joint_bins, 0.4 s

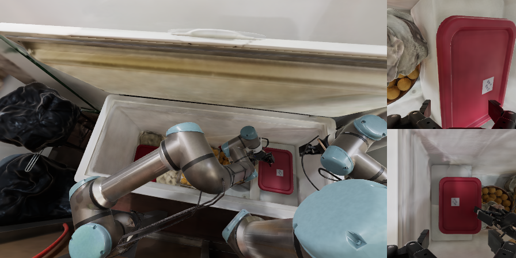R joints 50 -78 124 -134 -91 -38, 427 -486 660, -4 1 -100, 2 100 1, 88. L joints 33 -14 72 -162 -121 -233, 423 -358 378, -32 -47 -82, -4 -86 51, 88. Camera 182 -47 1456, 36 12 -92, 15 -99 -7

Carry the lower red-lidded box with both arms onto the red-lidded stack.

128 128 128 128 128 128 255 125 113 138 141 143 124 255
